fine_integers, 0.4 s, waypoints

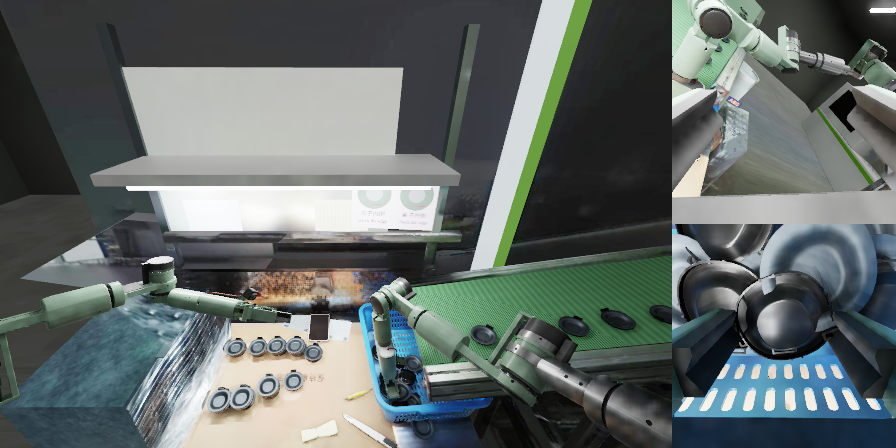R 622 -164 29, -1 -16 -99, -100 -7 2, 59. L 551 117 380, -24 -97 1, -68 18 71, 75. Base. Camera 95 0 843, 90 0 -44, 0 -100 0
62206,-16416,2863,22018,-20529,1515,5927,55132,11663,38038,13750,-7738,4188,7540,0,0,0

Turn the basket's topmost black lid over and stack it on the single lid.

62451,-16259,6692,21918,-20219,1808,5362,55138,11670,38040,13756,-7730,4182,7540,-6,1,-1
